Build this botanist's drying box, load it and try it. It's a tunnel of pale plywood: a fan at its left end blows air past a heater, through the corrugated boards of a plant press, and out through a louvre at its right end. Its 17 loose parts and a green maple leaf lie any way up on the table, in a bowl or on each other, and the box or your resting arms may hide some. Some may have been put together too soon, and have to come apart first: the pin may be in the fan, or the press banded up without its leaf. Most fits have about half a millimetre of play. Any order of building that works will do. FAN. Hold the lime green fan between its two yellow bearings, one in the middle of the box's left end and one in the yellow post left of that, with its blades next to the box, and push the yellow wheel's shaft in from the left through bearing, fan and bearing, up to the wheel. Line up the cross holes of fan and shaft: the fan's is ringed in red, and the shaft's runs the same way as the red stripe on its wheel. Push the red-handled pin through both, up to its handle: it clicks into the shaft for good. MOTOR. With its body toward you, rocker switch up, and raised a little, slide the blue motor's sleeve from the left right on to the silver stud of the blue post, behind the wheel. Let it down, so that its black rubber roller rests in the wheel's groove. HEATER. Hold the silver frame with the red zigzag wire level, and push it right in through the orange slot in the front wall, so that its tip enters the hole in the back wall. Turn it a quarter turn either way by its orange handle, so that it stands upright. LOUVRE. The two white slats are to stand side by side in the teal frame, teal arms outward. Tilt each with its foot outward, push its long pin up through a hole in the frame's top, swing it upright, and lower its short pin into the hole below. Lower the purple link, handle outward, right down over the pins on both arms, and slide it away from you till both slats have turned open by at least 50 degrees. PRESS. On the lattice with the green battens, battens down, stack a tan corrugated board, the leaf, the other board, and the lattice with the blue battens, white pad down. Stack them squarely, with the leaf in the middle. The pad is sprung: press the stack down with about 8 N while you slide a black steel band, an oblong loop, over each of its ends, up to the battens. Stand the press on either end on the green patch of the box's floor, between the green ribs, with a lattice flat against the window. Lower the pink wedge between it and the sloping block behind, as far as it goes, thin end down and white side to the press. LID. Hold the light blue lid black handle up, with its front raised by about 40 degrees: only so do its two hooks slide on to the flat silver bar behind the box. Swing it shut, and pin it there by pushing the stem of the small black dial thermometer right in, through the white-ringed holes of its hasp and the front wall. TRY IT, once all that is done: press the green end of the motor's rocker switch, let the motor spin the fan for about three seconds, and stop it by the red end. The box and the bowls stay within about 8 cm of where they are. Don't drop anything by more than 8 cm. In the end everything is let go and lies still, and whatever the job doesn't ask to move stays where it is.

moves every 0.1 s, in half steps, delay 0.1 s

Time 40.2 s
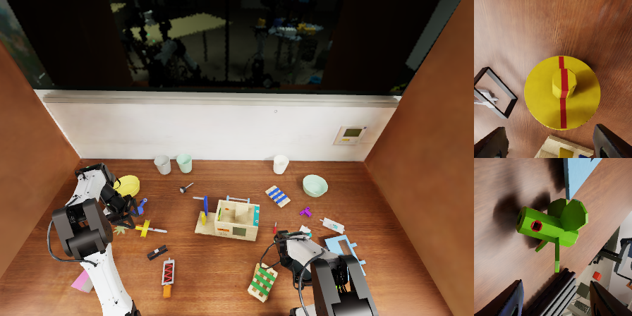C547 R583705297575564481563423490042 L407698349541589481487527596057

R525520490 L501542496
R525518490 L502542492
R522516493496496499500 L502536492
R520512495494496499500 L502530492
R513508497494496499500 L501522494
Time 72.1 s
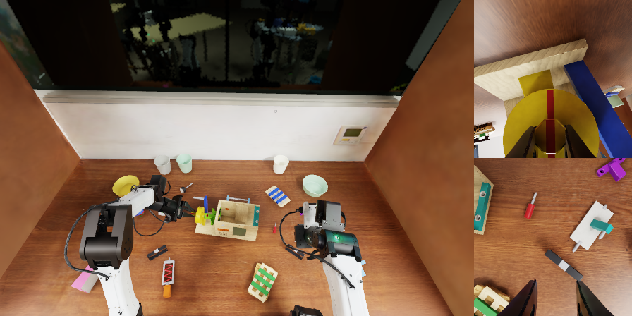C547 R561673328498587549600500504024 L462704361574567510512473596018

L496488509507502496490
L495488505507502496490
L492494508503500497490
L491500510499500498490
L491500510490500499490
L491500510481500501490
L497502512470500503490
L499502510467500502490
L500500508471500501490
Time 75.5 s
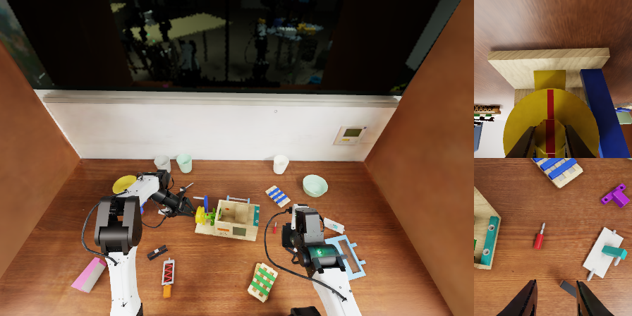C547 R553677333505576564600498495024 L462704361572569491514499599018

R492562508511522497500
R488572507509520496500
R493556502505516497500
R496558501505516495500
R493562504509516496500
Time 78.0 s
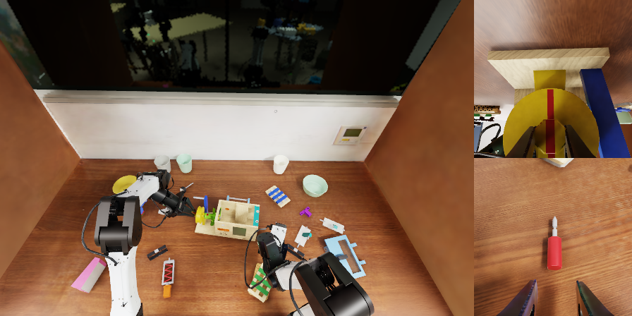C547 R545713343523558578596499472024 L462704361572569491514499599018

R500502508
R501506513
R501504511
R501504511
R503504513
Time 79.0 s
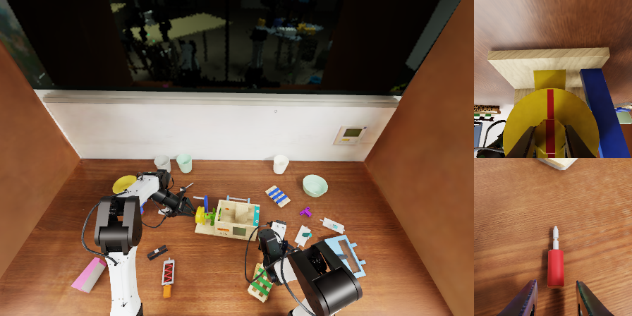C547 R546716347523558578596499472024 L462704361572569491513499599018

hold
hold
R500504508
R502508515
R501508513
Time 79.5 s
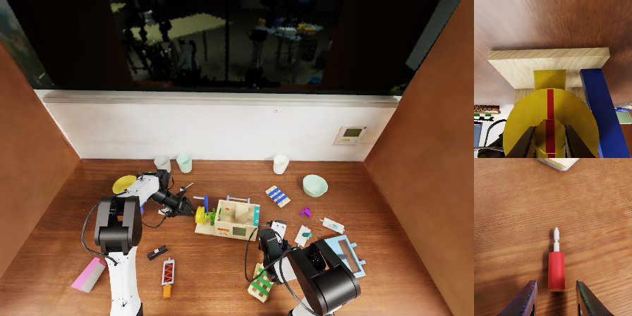C547 R547716348523558578596500472024 L462704361572569491513499599018

R501508511
R503508511
R505510512
R504510509
R502512509
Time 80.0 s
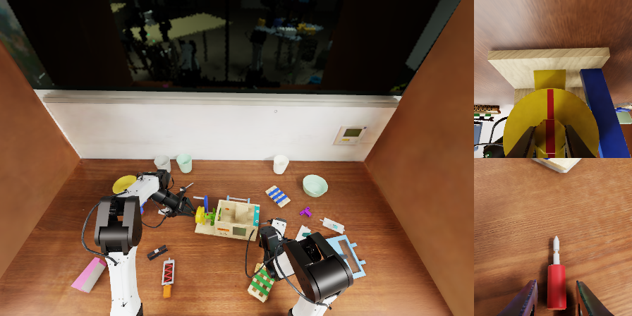C547 R547718351523558578596500472024 L462704361572569491513499599018

R502512509
R503510505
R500506500
hold
hold
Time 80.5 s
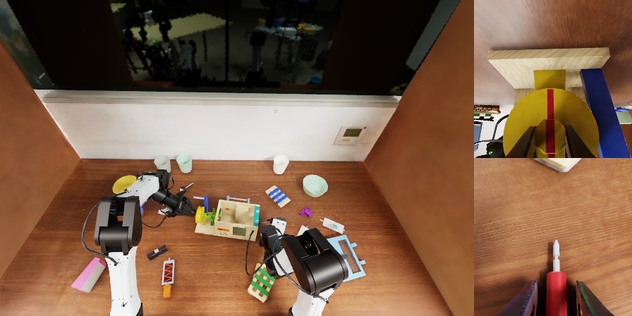C547 R548719352523558578596500472024 L462704361572569491513499599018

R500502498498500500482
R499502498498500500482
R500502498498500500493
hold
hold
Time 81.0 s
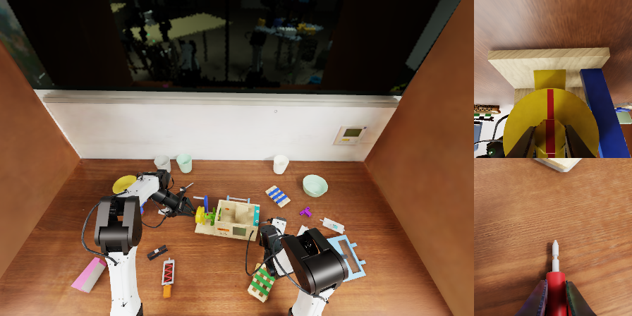C547 R548719352523558578596499472011 L462703361572569491513499599018

hold
hold
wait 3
R500474502502500500490
R496448507506498501490
R496416507508496500490
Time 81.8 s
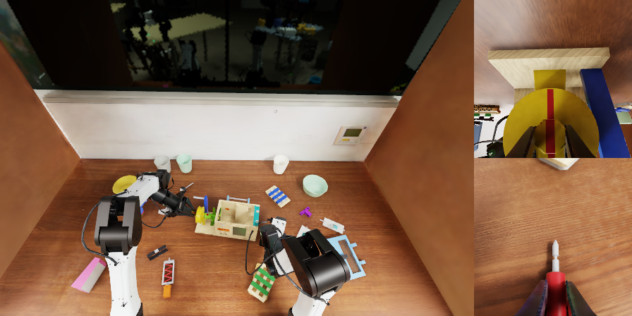C547 R548718351523560576596497473011 L462703361572569491513499599018

R495392513511492497490
R494378517509486490490
R491372520508480485490
R485384519505470479490
R477398517503464474490
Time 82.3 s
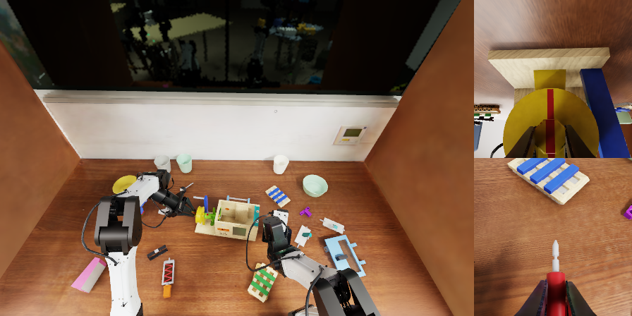C547 R548701350521560577598491480011 L462703361572569491513499599018

R472418513498460468490
R465428514498458467490
R459434514499458465490
R451440512499456465490
R447448513497456464490
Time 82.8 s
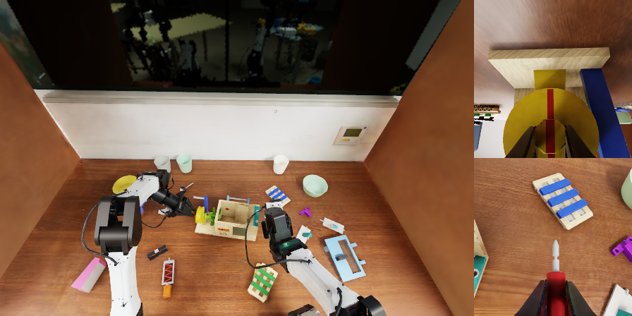C547 R544688351516562577595470504011 L462703361572569491513499599018

R449452514495456464490
R447458513494458466490
R445464515493458463490
R443474514491458463490
R443476514491460463490
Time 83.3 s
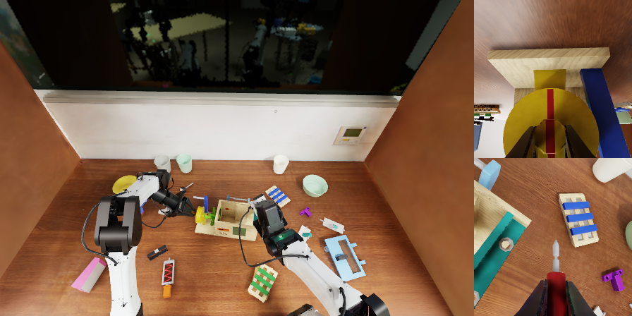C547 R535682352510566575581451532011 L462703361572569491513499599018

R443476514493460463490
R440474516495460462490
R440472516495462462490
R438472515495462462490
R438472515497462464490
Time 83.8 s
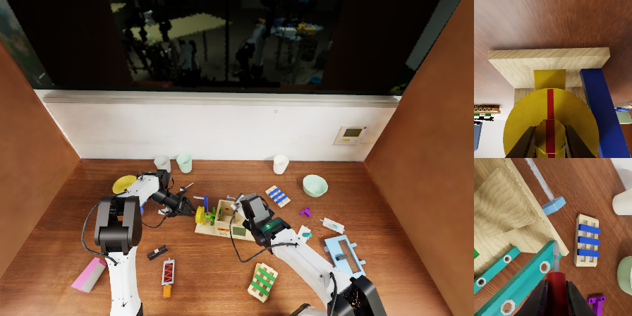C547 R524680353506571570556439556011 L462703361572569491513499599018

R436472515497462464490
R436474515495462464490
R434476514494460466490
R434480514496460466490
R432482514496460466490
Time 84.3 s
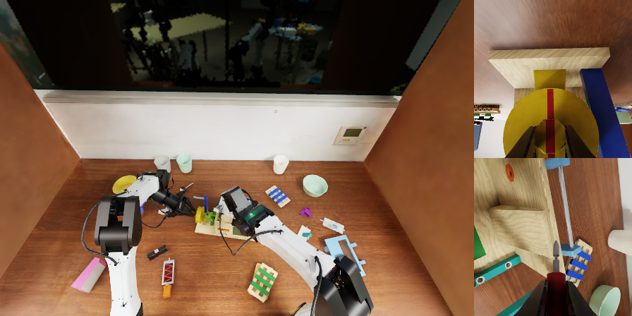C547 R512677354505575566524435572011 L462703361572569491513499599018

R433484512495460464490
R433486512495460464490
R435486512496460466490
R435488512496460466490
R437490513494460466490
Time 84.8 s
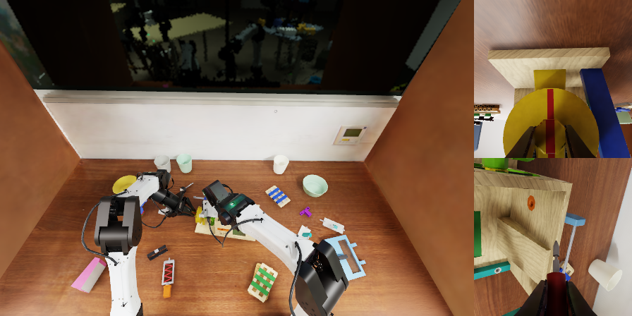C547 R500675355506579561490440579011 L462703361572569491513499599018

R437492511494460466490
R439496511494460466490
R442498510494460466490
R444502510494458466490
R446504509494458466490
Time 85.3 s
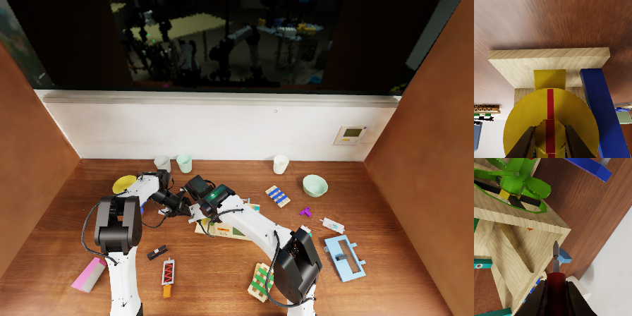C547 R490675357509582556458452577011 L462703361572569491513499599018

R449508507495458464490
R450508508495458464490
R455512507495458464490
R459514508493458463490
R465518508493458463490
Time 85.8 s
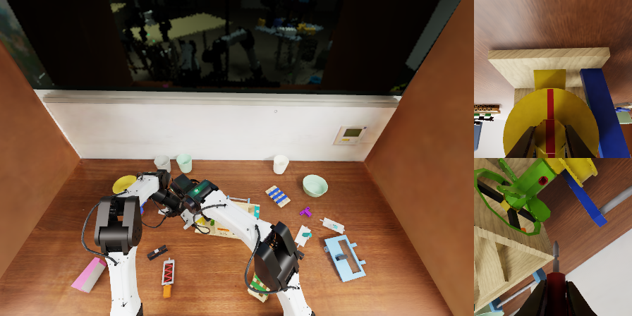C547 R482677357514584552431470566011 L462703361572569491513499599018

R469522509493458463490
R478528507492458465490
R482530508492460467490
R486522505494470474490
R487518503495476478490
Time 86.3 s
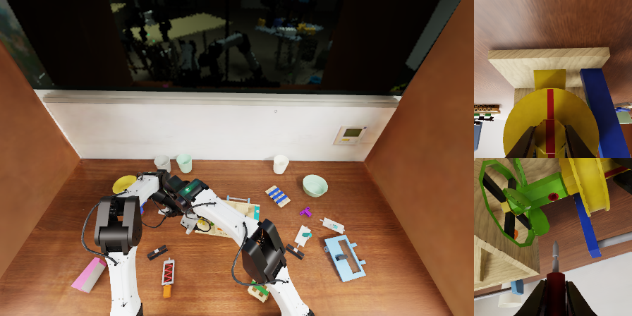C547 R478682359519585550412492547011 L462703361572569491513499599018

R487516503496478483490
R487518503499482487490
R487522503501488490490
R489526501502492492490
R489532501501494494490
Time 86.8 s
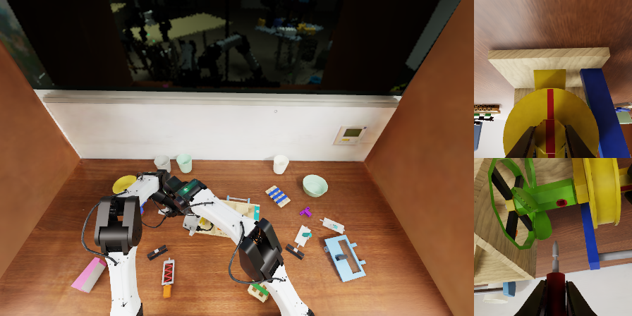C547 R478683359520585549408498540011 L462703361572569491513499599018

R492538498501496494490
R495532495500496494490
R495526495500498494490
R495518497500498494490
R495518497501498494490
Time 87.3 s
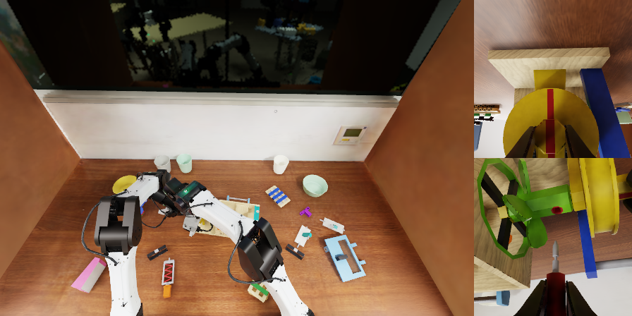C547 R478685360520584550408498539011 L462703361572569491513499599018

R493518496
R495518497501498494490
R495518497
R499516498
R500508500
hold
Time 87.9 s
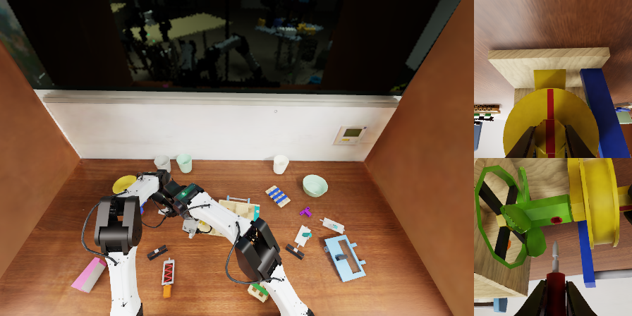C547 R477688359521584550408501538011 L462703361572569491513499599018

hold
hold
L500500500500500500519
L500500500500500500519
L498502500500500502513
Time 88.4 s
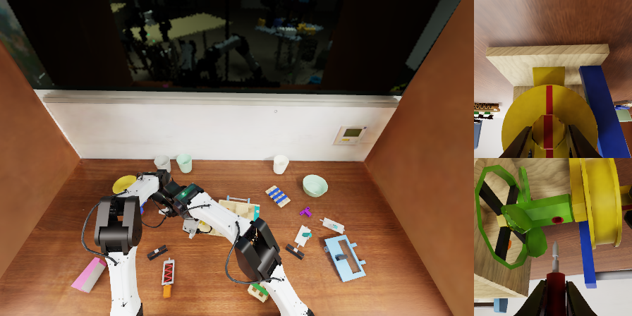C547 R477688359522584551408501538011 L464702362574566492513498599035

L491514494498500508500
L489516493498500510500
L490516491498500510500
L490514491498500510500
L492512492498500508500
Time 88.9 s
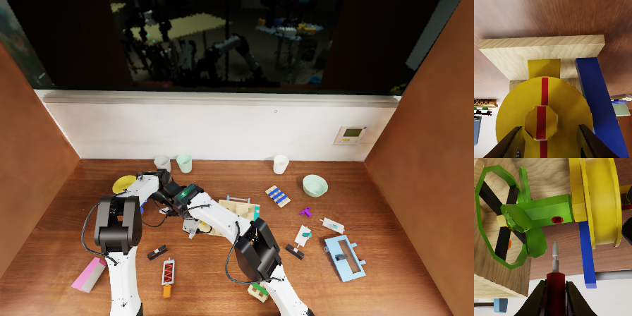C547 R477688359522584551408501538011 L463702362574567492513497599035

L494510492497500505500
L498506493
L499502496
hold
hold
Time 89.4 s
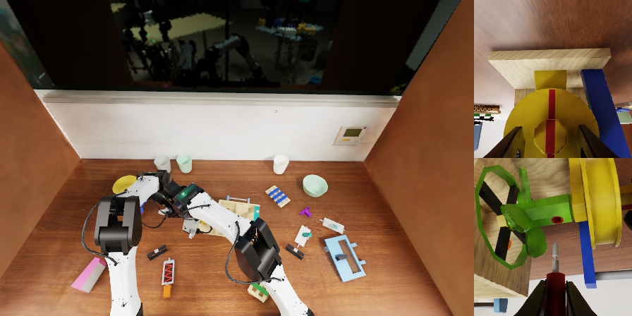C547 R477688359522584551408501538011 L462704361572569491513499599035

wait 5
R499496498501500502490
R499492498505500503490
R499498496
R504504493
R505500495504500499490
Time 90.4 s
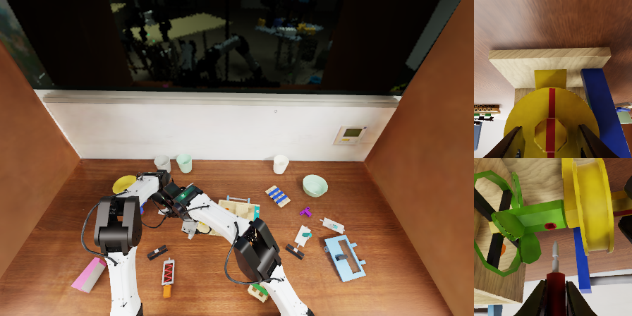C547 R475689359520583552407499538011 L462703361572569491513499599035

R507500496
R507498496506500500490
R507498498506502500490
R507492496
R508490494
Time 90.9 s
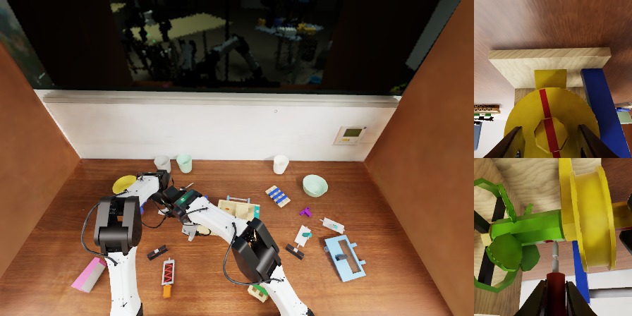C547 R475692360521581554407499537011 L462703361572569491513499599035

R508490494
R508490494
R508490494
R508490494
R506490493
R503490495
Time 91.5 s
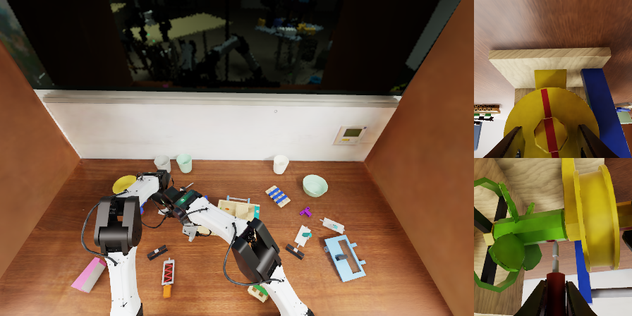C547 R476692360522581554407500538011 L462703361572569491513499599035

R501488496
R498486500
R498488500
R498492500
hold
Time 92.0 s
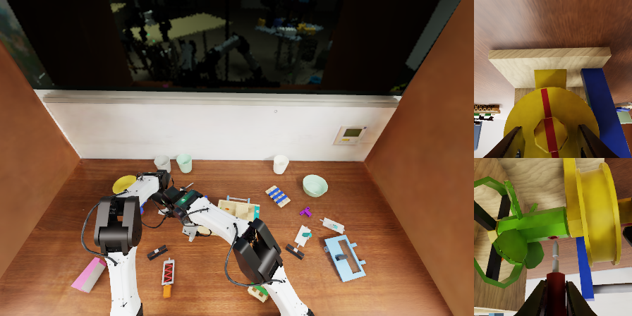C547 R476691359521581554408498538011 L462703361572569491513499599035

hold
hold
R500502508494500500490
R500504516487500503490
R495504526484500504490
R497510528476498506490
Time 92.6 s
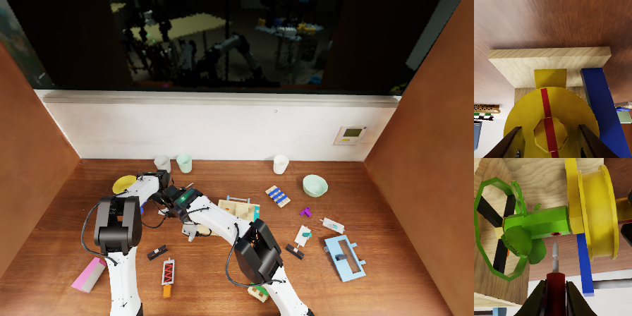C547 R475687359518584552407497538011 L463703361572569491513499599035

R505524528466498504490
R503534519465498501490
R497538514468496502490
R492540508477496500490
R492538508485496500490
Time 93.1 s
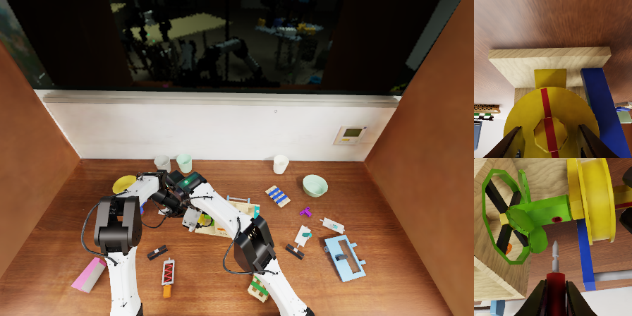C547 R477686360518591537408503538011 L463703361572569491513499599035

R497534512492498500490
R501532513494498499490
R503530513495498497490
R505530512495500495490
R505526512
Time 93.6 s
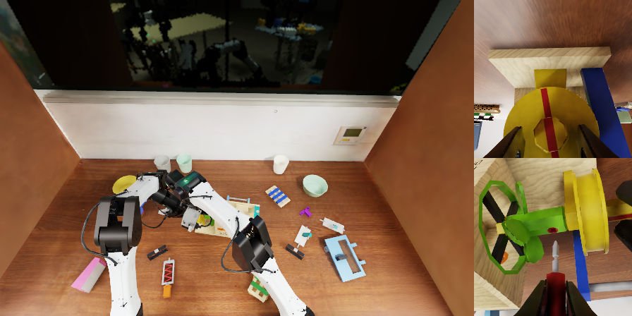C547 R476688360516593533407503537011 L463703361572569491513499599035

R504518509
R501506504
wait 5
R501480502503500505490
R501462504506500508490
R503462505506500508490
R501464502504500507490
R501472502505500505490
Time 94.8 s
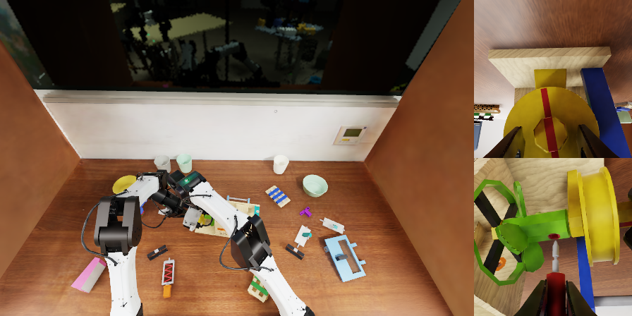C547 R477691362518593532407505537011 L463703361572569491513499599035

R500478502503500505490
R500484500
R500490500501500502490
R502496500
R502500500500500500490
R502502499
R502504499
R502504499
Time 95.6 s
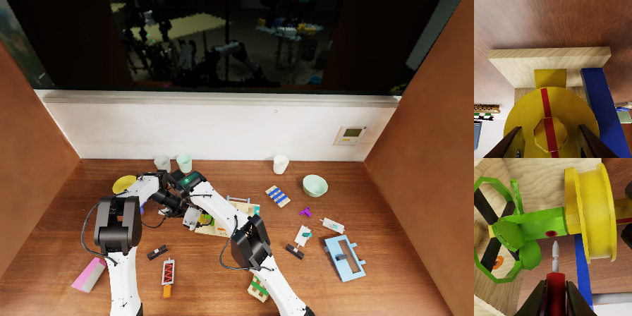C547 R476691362517593533407504537011 L463703361572569491513499599035

R502504499
R502502499
R502504499
R502502499
R502502499
R502504499
R502502499
R502502499
R502502499
R502502499
R502502499
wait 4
R500506498498500500490
R500512498497500497490
R500512500
R500514502
R498516501
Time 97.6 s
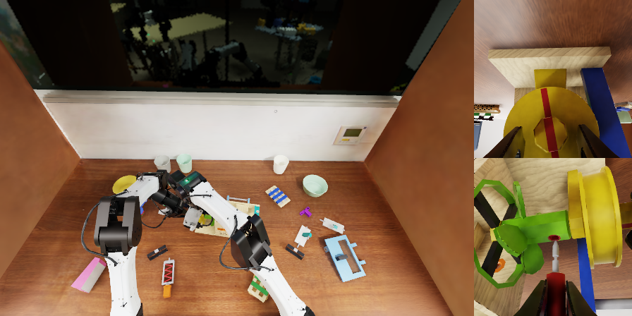C547 R477692362518593532407506537011 L463703361572569491513499599035

R498518500497500497490
R500520498
R498520500
R498514500
R500514500
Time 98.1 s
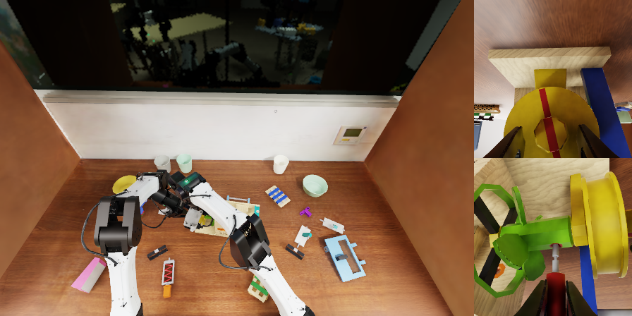C547 R477693362519593531407507537011 L463703361572569491513499599035

R500512500
R500512500
R500512500
R500512500
R500510500
R500508500
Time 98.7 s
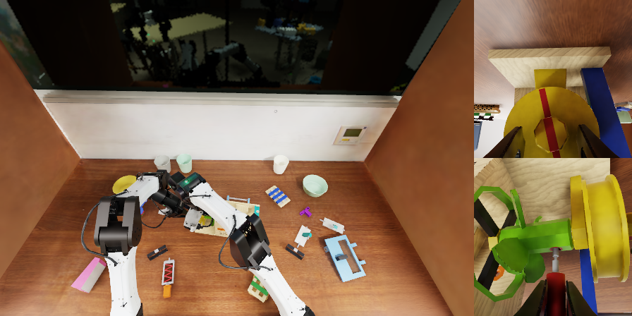C547 R477694362519593530407507537011 L463703361572569491513499599035

R500506500
hold
hold
R500510500497500497490
R500518498
